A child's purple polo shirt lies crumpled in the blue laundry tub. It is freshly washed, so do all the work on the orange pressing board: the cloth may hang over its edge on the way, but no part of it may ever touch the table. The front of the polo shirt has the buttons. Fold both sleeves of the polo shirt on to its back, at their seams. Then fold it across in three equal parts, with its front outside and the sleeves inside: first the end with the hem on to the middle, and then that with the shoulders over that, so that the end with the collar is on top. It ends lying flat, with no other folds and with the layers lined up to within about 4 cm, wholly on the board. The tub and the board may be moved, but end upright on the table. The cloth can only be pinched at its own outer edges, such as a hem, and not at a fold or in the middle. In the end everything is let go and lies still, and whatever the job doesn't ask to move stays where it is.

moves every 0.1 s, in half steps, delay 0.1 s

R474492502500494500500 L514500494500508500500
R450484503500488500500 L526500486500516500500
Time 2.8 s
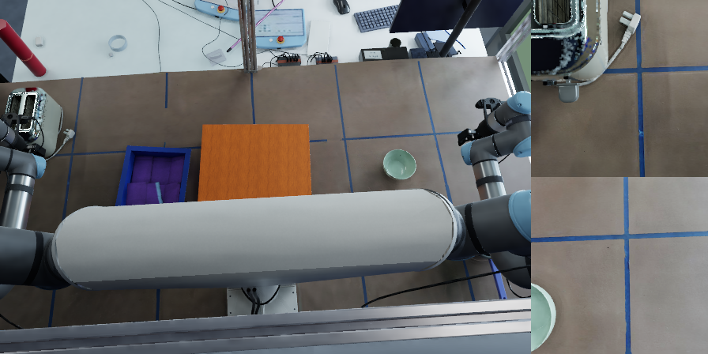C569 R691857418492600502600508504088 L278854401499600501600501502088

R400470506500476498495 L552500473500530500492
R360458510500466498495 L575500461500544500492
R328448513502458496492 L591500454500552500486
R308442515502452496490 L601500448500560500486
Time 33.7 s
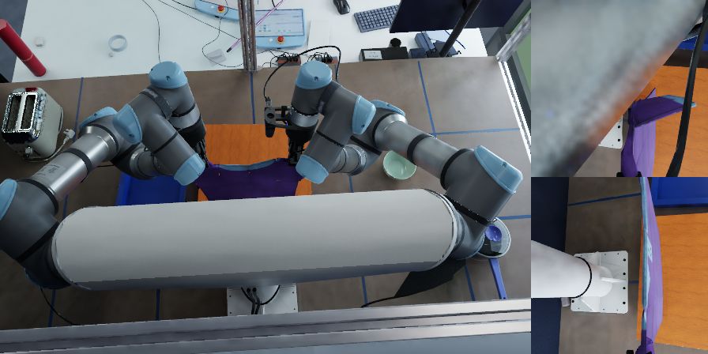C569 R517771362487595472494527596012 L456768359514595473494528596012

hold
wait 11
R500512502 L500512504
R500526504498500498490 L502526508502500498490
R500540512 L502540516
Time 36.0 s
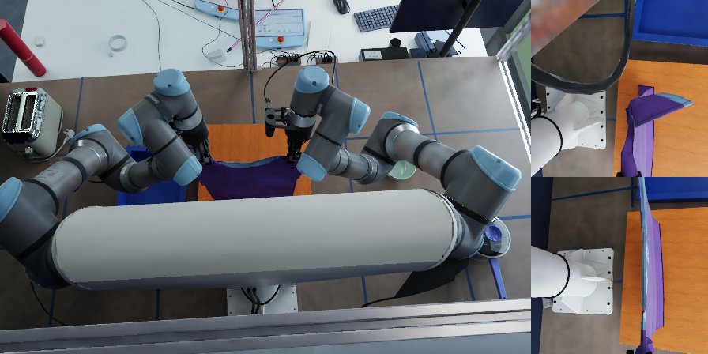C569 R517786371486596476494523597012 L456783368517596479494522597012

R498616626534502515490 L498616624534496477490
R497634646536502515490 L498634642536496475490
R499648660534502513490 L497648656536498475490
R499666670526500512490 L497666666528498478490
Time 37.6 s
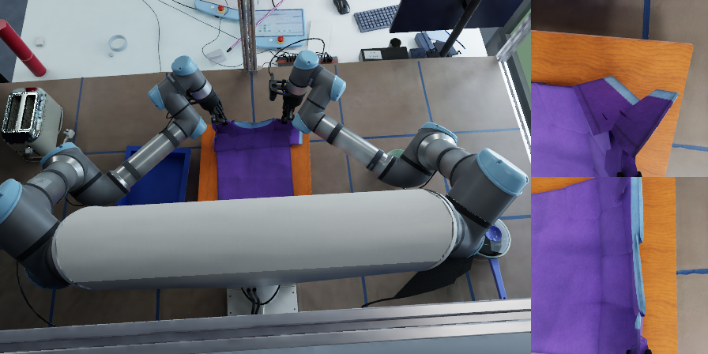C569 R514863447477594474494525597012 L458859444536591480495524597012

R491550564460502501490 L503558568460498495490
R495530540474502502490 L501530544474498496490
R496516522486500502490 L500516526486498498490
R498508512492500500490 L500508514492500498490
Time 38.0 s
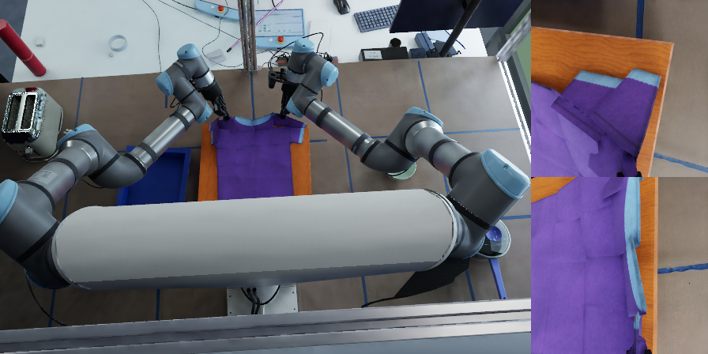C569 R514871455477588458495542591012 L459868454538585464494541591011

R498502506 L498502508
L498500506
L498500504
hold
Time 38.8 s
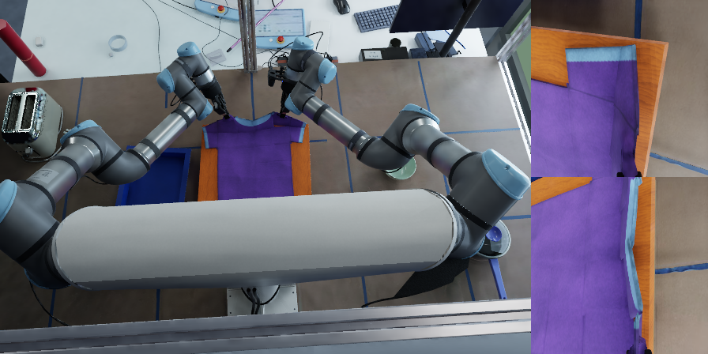C569 R513871457477587455495545589012 L459868455539584461495544590011

hold
R500500498500500500514 L500500498500500500514
L500498500
R502500500500500500525 L500500500500500502524
R502500500500500500525 L498500500500500502524
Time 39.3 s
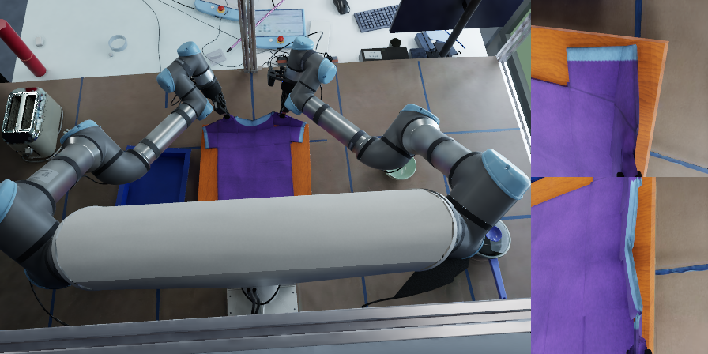C569 R513871457477587455494544589013 L459868455539584461495544590013

R510482514500500500525 L488482512500500502523
R516460528500500500513 L480464524500500500513
R522456520502520494506 L470458515508516500506
R524454508504540486500 L464456503514532500500
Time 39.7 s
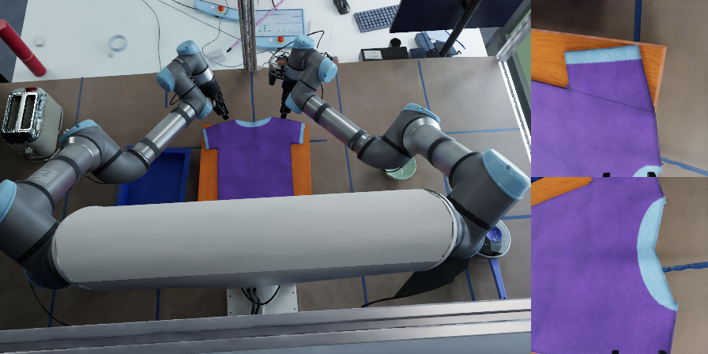C569 R514869458477587456495545589037 L457867456538584461495544590036

R528468484506562478500 L458470477524554500500
R539484467508580472500 L451486453530570501500
R543494453511592468500 L445500435536582501500
R543500443511598466500 L443508425538590501500
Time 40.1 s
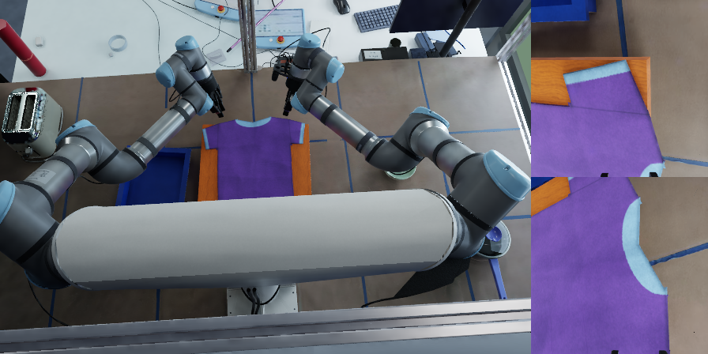C569 R518865457475589463518542589038 L453862455531588463512536593038

R541504435511600464500 L445514415540594501500
R541504433511602464500 L445514415540596503500
R543504431513602464500 L446514413540598503500
R543506431513604464500 L447514415540598503500
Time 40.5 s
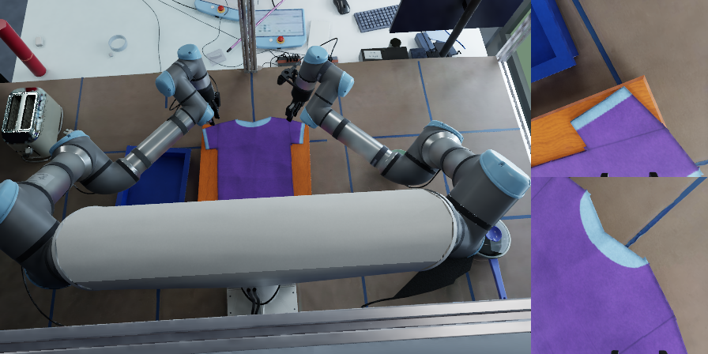C569 R523865450477595477558532574038 L446863446517593469546520586038

R543506431513604464500 L447514415540598503500
R545506431513604464500 L447514415542598503500
R545506431513604464500 L447514415542598501500
R545506431511602464500 L449514415542598501500
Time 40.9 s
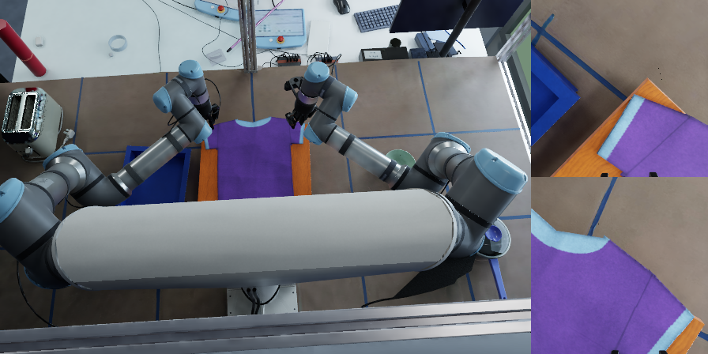C569 R528866442485598491588518543038 L439865436505598481577508563038

R541504439511590468500 L457510425536586501500
R535504447508578472500 L463508435532574501500
R525504462506554482500 L477506454522550500500
R514502476504534488500 L487504470514532500500
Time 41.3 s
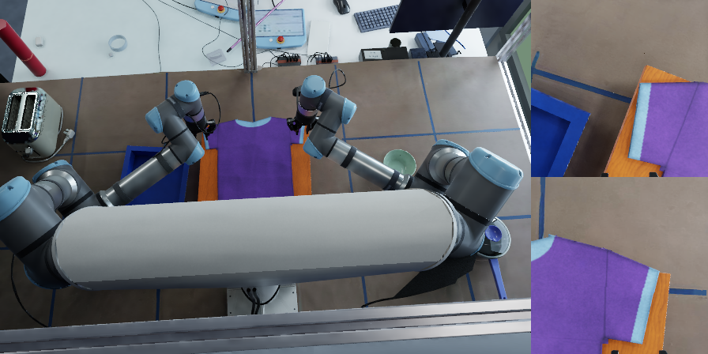C569 R533866435496600499600504507038 L434866427501600496595501532038

R506502486502518494500 L494504482506518500500
R502502494502508496500 L498504490502508500500
R500502496 L500504494
L502504496
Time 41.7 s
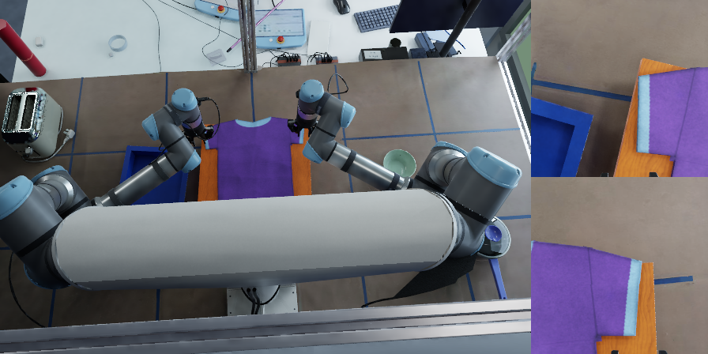C569 R535866433500600500600500496038 L432866425500600500597500522038

L502504498
hold
hold
hold
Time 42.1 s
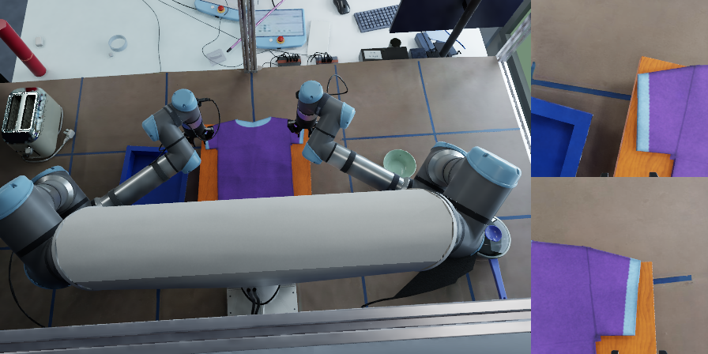C569 R535866432501600501600499495038 L432866424500600500598500522038

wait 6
R500512516498504500500 L504510518
R501526532498506502500 L507524536
R503552560498512502500 L513550570
R507572584498518502500 L516572600
R505580576500516500500 L512578590
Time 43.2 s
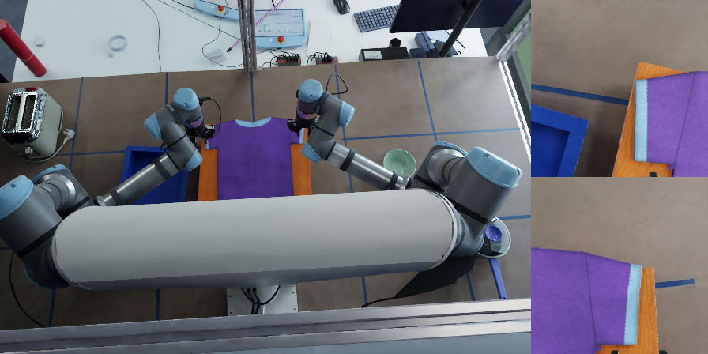C569 R535869436500600500600500493038 L433870428500600500598500522038

R505580562500512500500 L509578572
R503568540500508500500 L505566546
R504556522 L502554526
R502538512 L502538514
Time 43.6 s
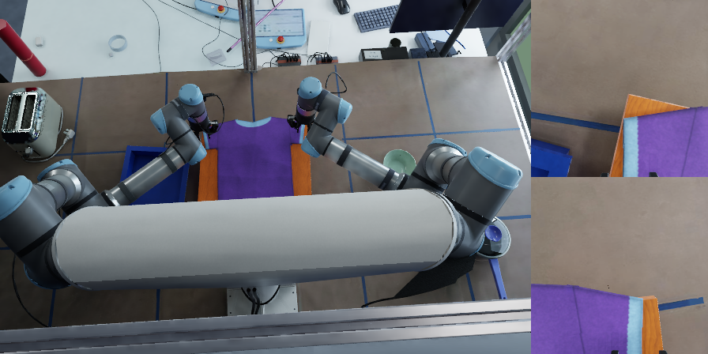C569 R535879444500600500599500488038 L435879437500600500598500522038

R500524504 L502524506
R500514500500500500463 L502514502500500500462
R500508500500500500463 L502508500500500500462
R500504500500500500463 L502504500500500500462
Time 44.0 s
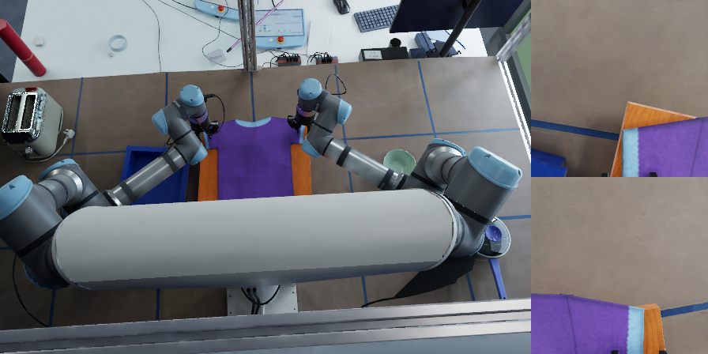C569 R535882445500600499599500487038 L435882438500600500598500522038

hold
R500502500500500500473 L500502500502500502473
R500500500500500500488 L498500498500500500487
R500500500500500500489 L498498498500500500488
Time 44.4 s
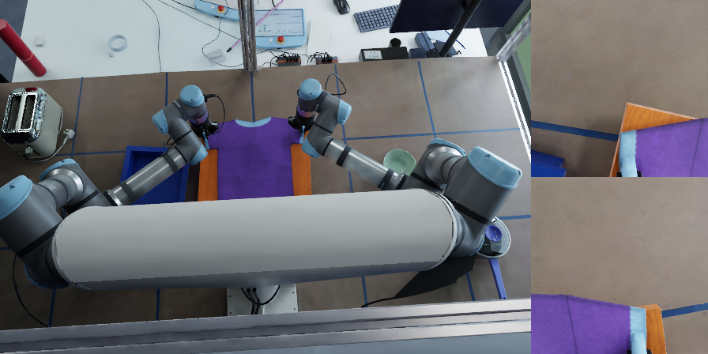C569 R535882445500600499599500487012 L435882439500600500598500522012

R500500500500500500489 L498498498500500500488
L498498498500500500488
hold
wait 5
R500484500506500498490 L500486500504502502490
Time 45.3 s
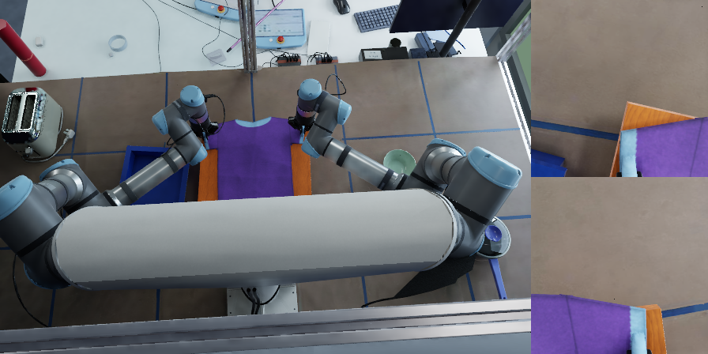C569 R535883445500600499599500487012 L435882438500600500598500522012

R498468500512498498490 L502470502508502502490
R488442500522494498490 L512444502514506502490
R480422498530490499490 L522424504518508504490
R460414497532482499490 L544414505520512504490
R442412495532476499490 L562414507520516504490
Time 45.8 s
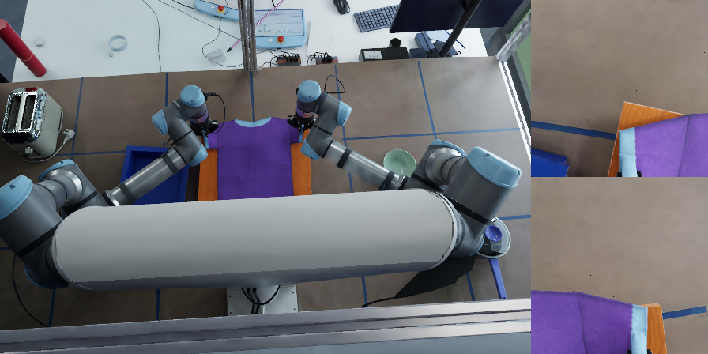C569 R534877445500600507599501490012 L436876439499600505598500521012

R420424495526470496490 L584426507516520504490
R404438492520464494490 L604438510512524504490
R392464492512464484490 L614464510506526514490
R386488490506464476490 L618488510502526522490
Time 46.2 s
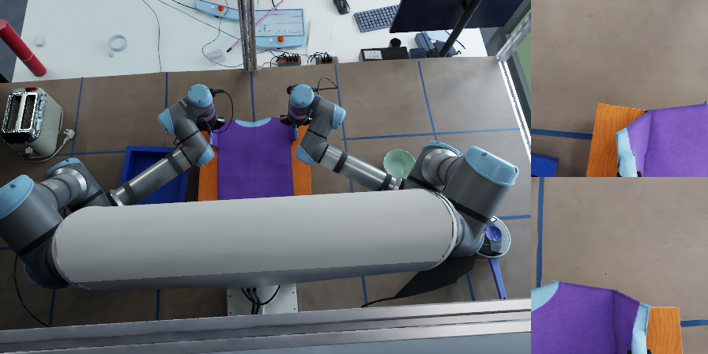C569 R526868444500598518600500501012 L444868439497599512599501513012

R406502492502472474490 L598502508498520524490
R428508493500478476490 L576508505498514522490
R454506495500486484514 L550506503498508516514
R474504498500492490505 L532504503498504510500
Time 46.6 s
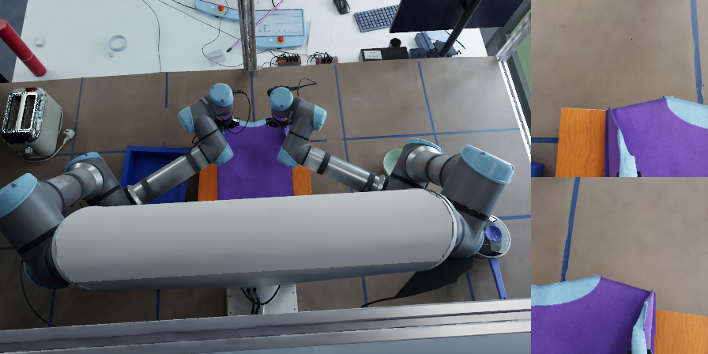C569 R514867443507598521599490513012 L455867440490599512599510505012

R482498498500496498523 L522498502500504502522
R486494498498498502523 L520492502500502496522
R488472486488516512520 L518472488494490488518
R488452472476534518514 L520452474488478480508
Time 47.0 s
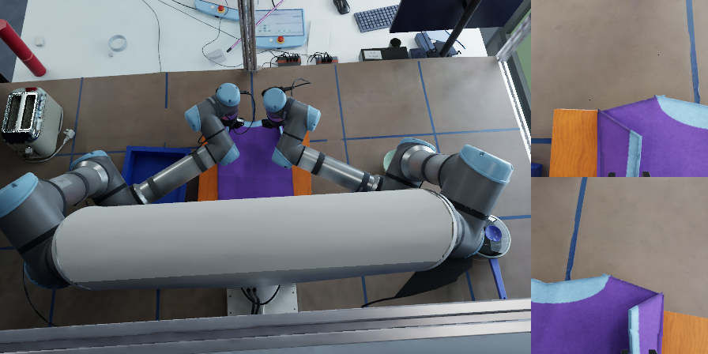C569 R512867443509597521598488516023 L458867440487599512599512503029

R497440454468546521509 L515440456482462476500
R503432438460552521500 L507436440478450476500
R508448410468514513500 L502454410482438480500
R510464386476476508500 L502470384488428486500
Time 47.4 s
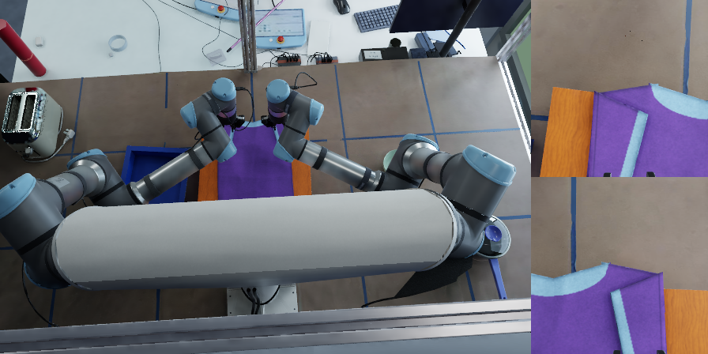C569 R511862438504600508600496501034 L460861436495600504599504516034

R514484366486438504500 L500488364494420492500
R515500352492414502500 L503502348496416496500
R515508344496400500500 L505510340498414498500
R515512342498394500500 L503512338500412500500
